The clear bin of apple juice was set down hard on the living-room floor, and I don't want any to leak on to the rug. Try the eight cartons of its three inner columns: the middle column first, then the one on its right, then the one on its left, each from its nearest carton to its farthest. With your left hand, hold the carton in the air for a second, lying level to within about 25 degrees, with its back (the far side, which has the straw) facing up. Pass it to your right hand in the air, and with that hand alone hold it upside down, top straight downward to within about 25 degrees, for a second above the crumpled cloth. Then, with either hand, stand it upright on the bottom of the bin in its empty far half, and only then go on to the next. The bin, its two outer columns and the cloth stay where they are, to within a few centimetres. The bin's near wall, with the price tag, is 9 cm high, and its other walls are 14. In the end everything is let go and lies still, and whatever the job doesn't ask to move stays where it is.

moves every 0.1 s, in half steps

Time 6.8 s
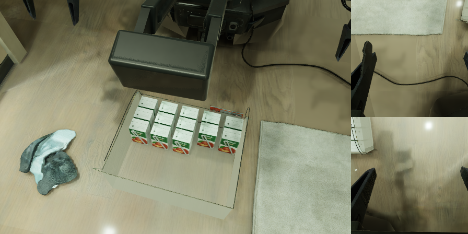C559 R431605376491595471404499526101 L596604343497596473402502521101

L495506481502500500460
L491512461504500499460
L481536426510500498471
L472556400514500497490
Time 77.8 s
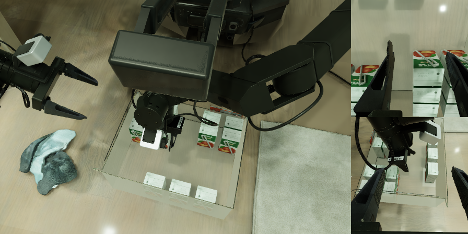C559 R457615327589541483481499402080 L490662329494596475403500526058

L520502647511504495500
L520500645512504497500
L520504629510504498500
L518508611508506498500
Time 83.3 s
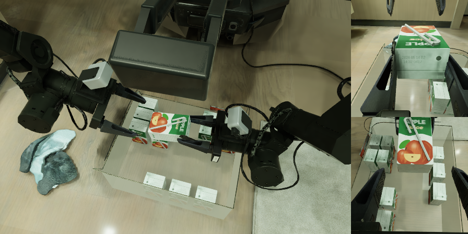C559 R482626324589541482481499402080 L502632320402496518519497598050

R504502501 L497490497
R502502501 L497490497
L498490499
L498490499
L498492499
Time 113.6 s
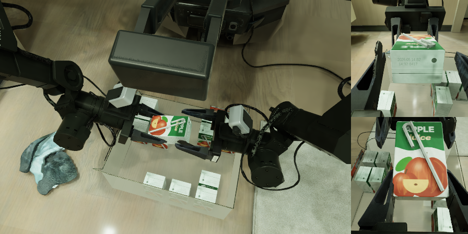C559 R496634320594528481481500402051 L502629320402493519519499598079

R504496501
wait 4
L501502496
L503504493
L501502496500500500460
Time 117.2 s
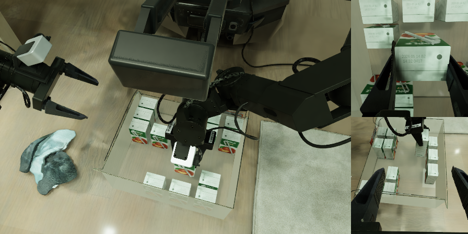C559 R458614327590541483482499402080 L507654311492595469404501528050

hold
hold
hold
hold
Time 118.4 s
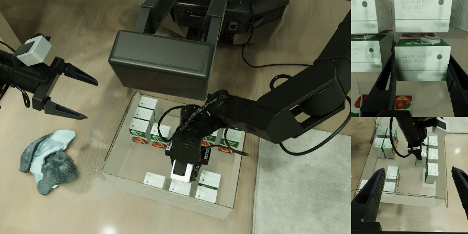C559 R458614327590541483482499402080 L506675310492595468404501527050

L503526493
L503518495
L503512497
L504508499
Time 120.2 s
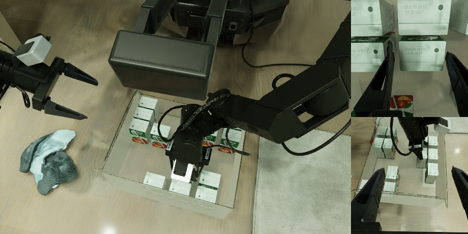C559 R458614327590541483482499402080 L506670309492594468404501527058

L478432546506500501500
L465454576512498497500
L449482613518500496500
L437498634519502495500
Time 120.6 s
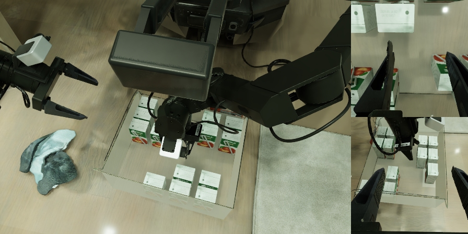C559 R458614327590541483482499402080 L499662324494597475403501524058

L441506625518500496500
L446508609514500497500
L466512564508500498500
L483514533
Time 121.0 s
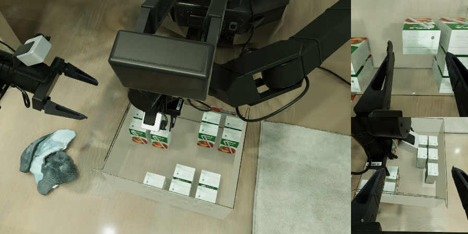C559 R458614327590541483482499402080 L490664342495598483403500526058

L496508509
hold
hold
hold
hold
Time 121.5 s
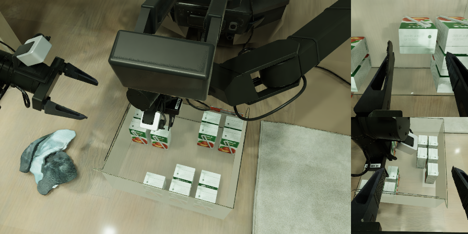C559 R458614327590541483482499402080 L489664342495598483403500525058

L502512500
L503524497
L505534495500502498500
L505540497
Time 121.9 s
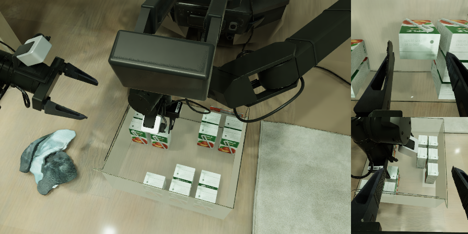C559 R458614327590541483482499402080 L489668341495598483403500524058

L501536498
L502534500
L502532500
L502532501
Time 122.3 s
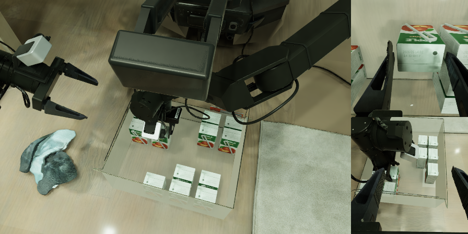C559 R458614327590541483482499402080 L489674341495598482403500524058

L502528501
L502524501
L502514501
L502508501
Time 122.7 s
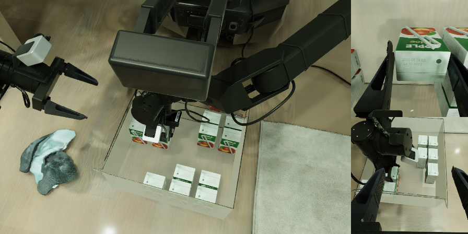C559 R458614327590541483482499402080 L489677341496598482403500524058

L502504501
L502504501
L503504503
L503504503
hold
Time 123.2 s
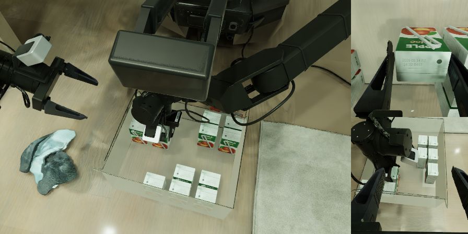C559 R458614327590541483482499402080 L489677341496598482403500525058

L502502501502502500477
L500502500502502500477
L500492498500500500485
L500484500500500500485
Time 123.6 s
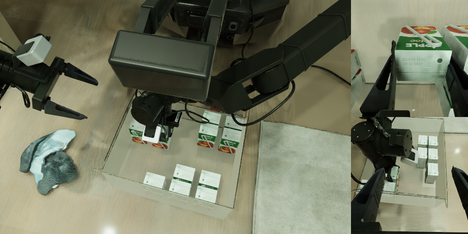C559 R458614327590541483482499402080 L489677341496598483403500526050

L500448500500498500486
L500416498
L490378494500504508490
L486362493501508514490
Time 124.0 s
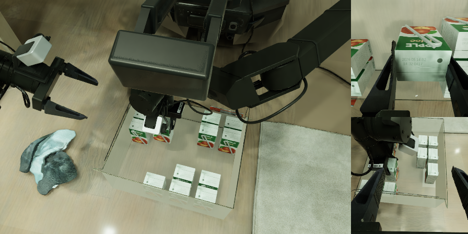C559 R458614327590541483482499402080 L491663341496599483404500527050

L498388484500524527490
L505418478501540539490
L516444472497548548490
L521458468494552553490
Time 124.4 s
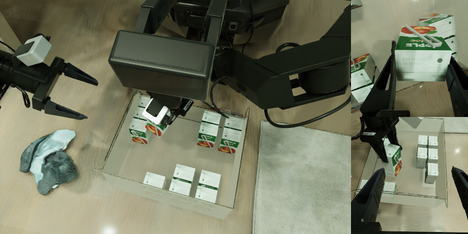C559 R458614327590541483482499402080 L491649337463592489420475555050

L525464465488550554490
L527466465484550555490
R510504500 L524464463479548558490
R520508497 L526466461475544559490
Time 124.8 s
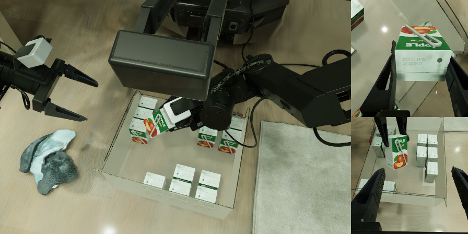C559 R458615327589542483482499402080 L494643333431573500456459580050

R544516496 L526466461471536560490
R562524494 L524466462469534561490
R577524494 L522466462466530564490
R579526496 L521466460464526564490
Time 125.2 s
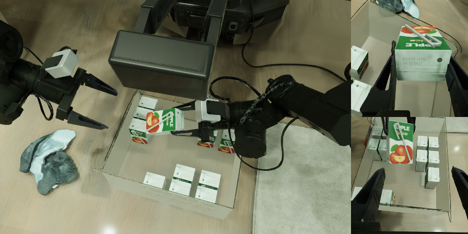C559 R469621325589543482481498402080 L499636327406532512502470595050

R579526496 L519468459462518565490
R575526495 L518470463463514562490
R557520497 L512480473472508546490
R541512499 L508486482483506531490
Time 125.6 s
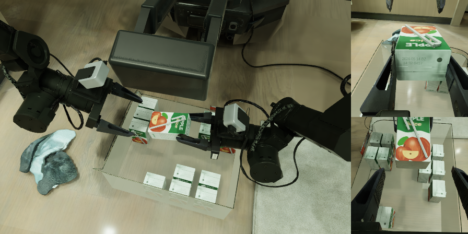C559 R481626324589542483482499402080 L502632321402499518518495598050

R520504497 L502488491490504519490
R510498498 L498490492496500509490
R502498500 L498492499
L498490500
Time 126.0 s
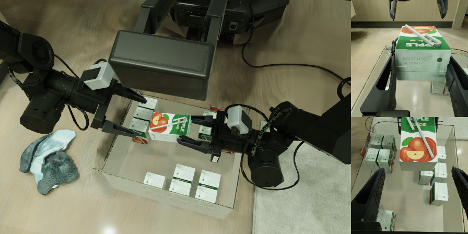C559 R482627324589541483482499402080 L502631320402495518518499598050

L498490500
L498490499
L498492499
L498494499
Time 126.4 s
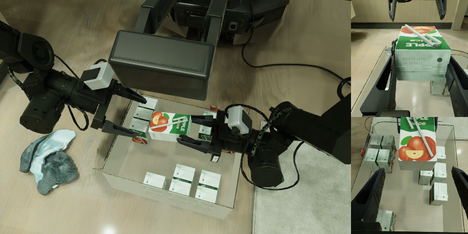C559 R482627324589541483482499402080 L502631320402494518519499598050

L498494500
L498496500
L498496499
hold
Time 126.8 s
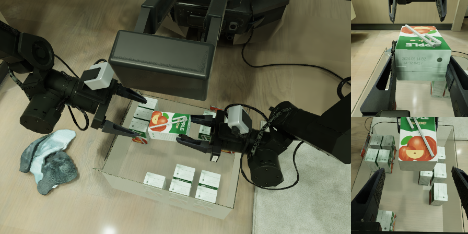C559 R482627324590541483482499402080 L502630320402494518518499598050

hold
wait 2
R506502499
R510504498
R520510497
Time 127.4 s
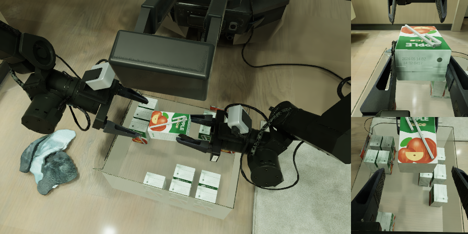C559 R484627324590541483482499402080 L502630320402494519519499598050

R528516497
R540518495
R546520493
R543520492
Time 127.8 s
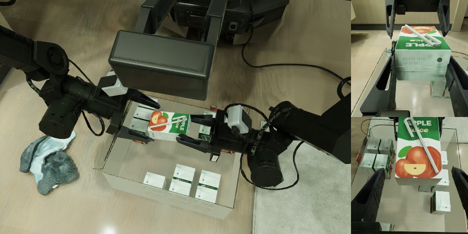C559 R491630322589541483482499402080 L502630320402494519519499598050

R537518493500500502500
R526512496
R518506498
R510506498500500500460
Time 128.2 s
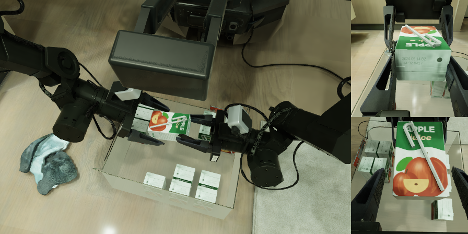C559 R495632321589542483482499402073 L502630320402494519519499598050

R506504499500500500460
R502504500502500500469
R502502500500500500485
R502502500500500500485
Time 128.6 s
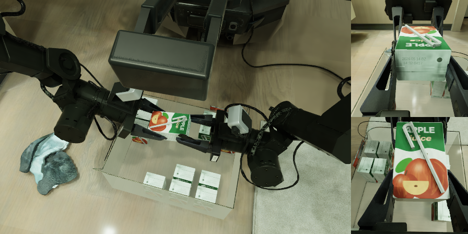C559 R496632321589542483481499402051 L502630320402494519519499598050

R502502501500500500485
L502500500500500498531
L504500499500500498531
R492498502 L504502499500500500522
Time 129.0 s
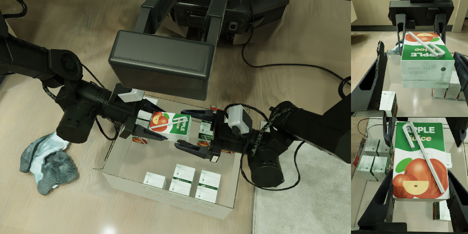C559 R496634322589543483482500402051 L502629319402493518518500598077

R484496502 L505508503
R453496503502500510490 L505512503
R427496503503500520490 L504510501
R391494501506500542490 L504510501
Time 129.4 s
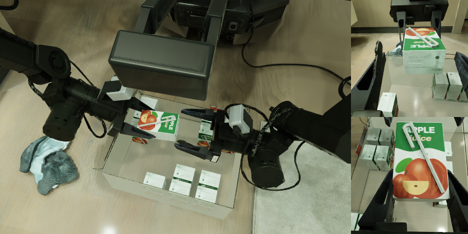C559 R487634323584552485482501402051 L502628319402492518518500598079

R370494498508502560490 L503508503
R357488497510502570490 L501506504
R355488495509500574490 L500504502
R355488493510500576490
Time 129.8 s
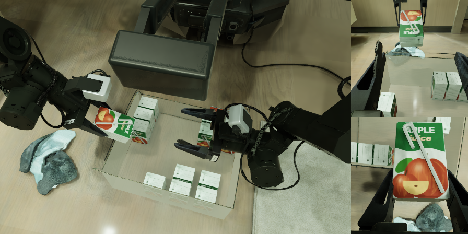C559 R459635324549587492482501402051 L502629320402492519519500598079

R355488493511500573490
R355488495511500573490
R353488496512500575490
R355492497512500575490
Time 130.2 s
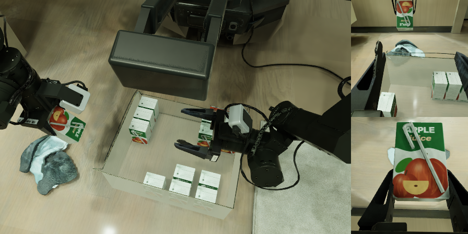C559 R431634325499600501482501402051 L502629320402492519519500598079

R357496497511500573490
R377522502511500563490
R395548508511500555490
R431554512508500535490
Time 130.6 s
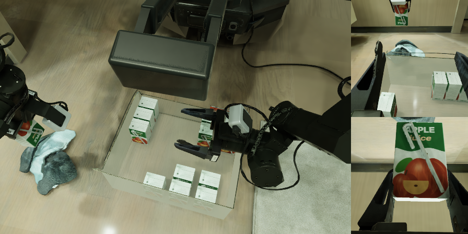C559 R409639325460591507482500402051 L502629320402492519519500598079

R457546510505500521490
R477520506502500510490
R486504501501500506490
R492494500
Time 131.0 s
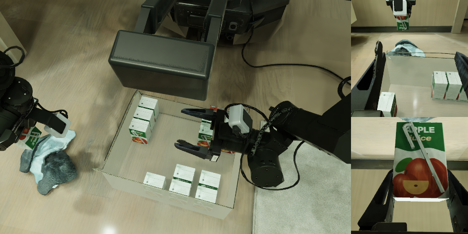C559 R406645326455589509482500402051 L502629320402492519519500598079

R492494500
R492494500
R492494500
R494494499
R496496499
R498496499
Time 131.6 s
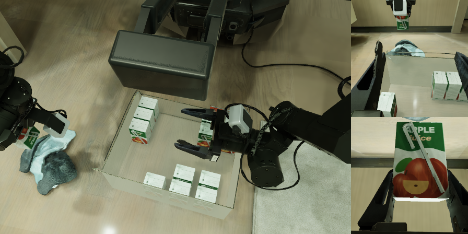C559 R405644326454588509482501402051 L502629320402492519519500598079

hold
hold
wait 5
R510484498499500496490
R518470498498500490490
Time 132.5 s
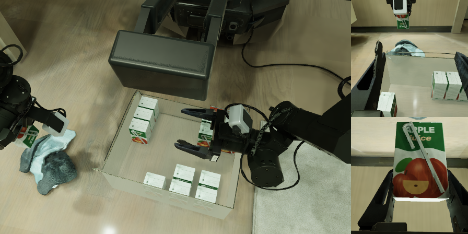C559 R405642326455589509482501402051 L502629320402492519519500598079

R547452491494502473490
R571444489490502459490
R599460491489500443490
R613480492486500431490
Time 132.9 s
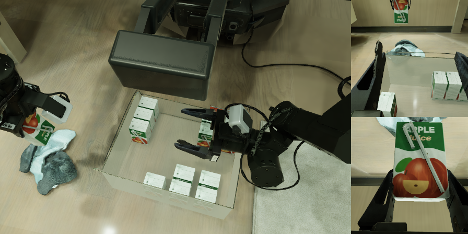C559 R420634323485599502482499402051 L502629320402492519519500598079

R625498499486500425490
R626506503487500427490
R628506501486500425490
R628508501488500423490
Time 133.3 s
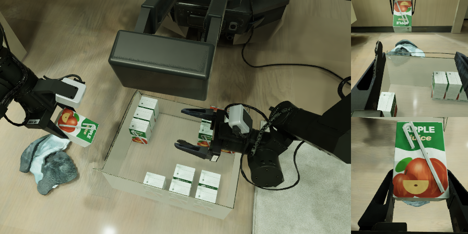C559 R445633322536593491482498402051 L502629320402492519519500598079

R627510505488500423490
R627512507490500424490
R629510508490498424490
R631508508488498423490
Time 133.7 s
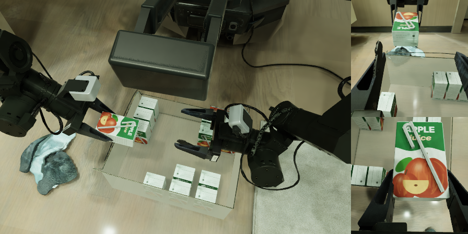C559 R469634321577561483481497402051 L502629320402492519519500598079

R625504507490498430490
R619502507494498438490
R603492502496498458490
R588486498496498476490
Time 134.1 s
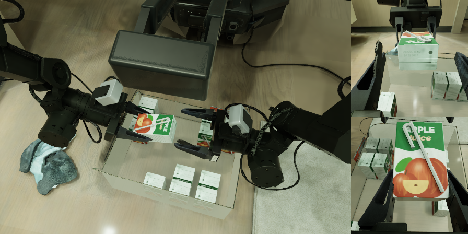C559 R489635322593533482481500402051 L502629320402492519519500598079

R562480494497498486490
R544482494498498490490
R524490498501500494490
R515492503501500494490
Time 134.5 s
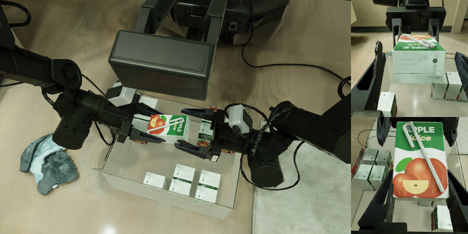C559 R495633320594530481481499402051 L502629320402492519519500598079

R509494504
R510494506
R510494506
R509494504
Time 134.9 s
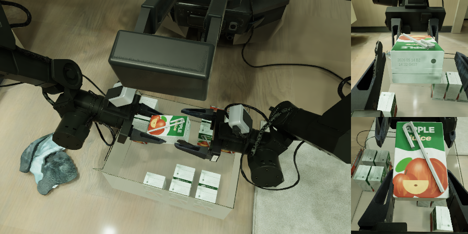C559 R495633320594529481481499402051 L502629320402492519519500598079

R507494504
R505496503
hold
hold
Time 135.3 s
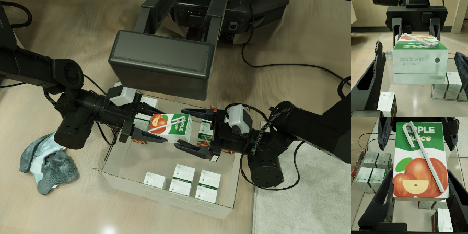C559 R496633320594528482481499402051 L502629320402492519519500598079

hold
hold
L500500500500500500460
L498500500500500500460
L498500500500500500469
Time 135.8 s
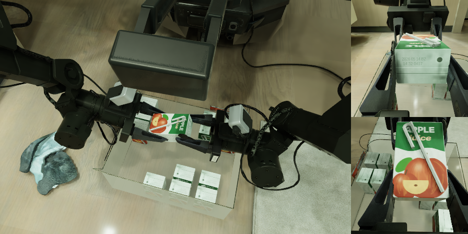C559 R496633321594528482481500402051 L502629319402492518518500598051

L499500502502500500485
L499500502502500500485
L500500500500500500486
R498500500500500500531
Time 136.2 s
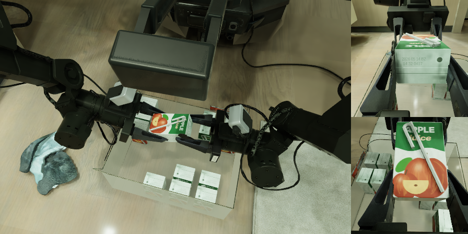C559 R496632321594528482481500402054 L502629319402493518518500598050

R496500501500500500531
R470494505500500502522
R445490509 L498492500
R411478513502500508500 L495496495504496491490
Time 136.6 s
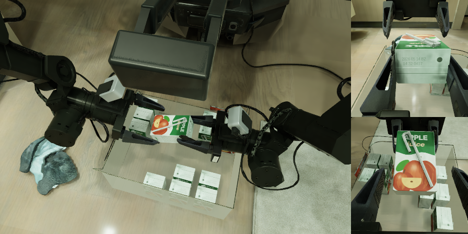C559 R491629322595525482482499402080 L502632320402496518518498598050

R394470519503500512500 L490504494511492479490
R391462517504502516500 L484514493521484460490
R399462516505502519500 L481524496530476444490
R403462517505502519500 L479524499533470441490
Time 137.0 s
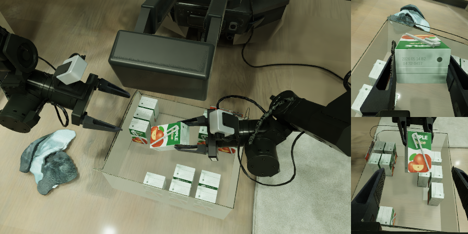C559 R474622325593531483482499402080 L500637318403522507503481598050

R405460514505502519500 L477522499534466443490
R422470510504502518500 L477522497532460445490
R437478505504502516500 L475522498528456446490
R464492502502502510500 L473522498525452449490
